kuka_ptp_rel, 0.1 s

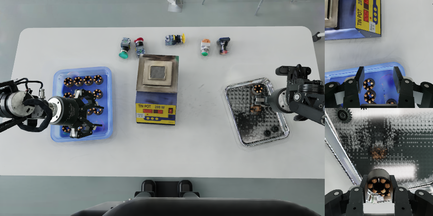R joints 82 -41 -37 79 -39 16 -20, 397 -335 56, 29 -1 -96, 5 100 1, 35. L joints -99 55 43 -101 -52 0 27, 313 221 143, 13 -44 -89, -98 5 -17, 51. Camera 135 1 859, 28 3 -96, 2 -100 -3

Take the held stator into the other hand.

R: PTP_REL {A1 1.96, A2 -2.11, A3 0.21, A4 3.20, A5 -0.11, A6 -0.19, A7 -0.56}
R: GRIP(21.7)
L: PTP_REL {A1 0.17, A2 0.28, A3 -0.72, A4 -0.47, A5 -0.63, A6 -1.31, A7 -0.44}
